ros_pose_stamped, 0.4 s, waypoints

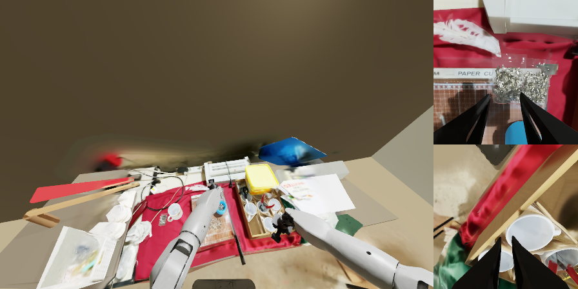R 392 -322 112, 1 -1 -100, 67 74 0, 17. L 617 83 83, 32 6 -95, 21 -98 1, 49. Base. Camera 154 59 1031, 74 0 -67, 0 -100 0
right_pose: {position: {x: 0.3917, y: -0.3217, z: 0.1118}, orientation: {x: 0.357, y: 0.934, z: -0.002, w: 0.004}}
right_gripper: {position: 0.0174}
left_pose: {position: {x: 0.6166, y: 0.0826, z: 0.0830}, orientation: {x: -0.981, y: -0.106, z: -0.164, w: 0.012}}
left_gripper: {position: 0.0490}
base: {forward: 0.0000, left: 0.0000, turn_left: 0.000}

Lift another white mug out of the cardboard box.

right_pose: {position: {x: 0.3915, y: -0.3219, z: 0.0988}, orientation: {x: 0.357, y: 0.934, z: 0.000, w: 0.004}}
right_gripper: {position: 0.0175}
left_pose: {position: {x: 0.6200, y: 0.0707, z: 0.0708}, orientation: {x: -0.981, y: -0.099, z: -0.164, w: 0.008}}
left_gripper: {position: 0.0501}
base: {forward: -0.0001, left: 0.0000, turn_left: 0.000}
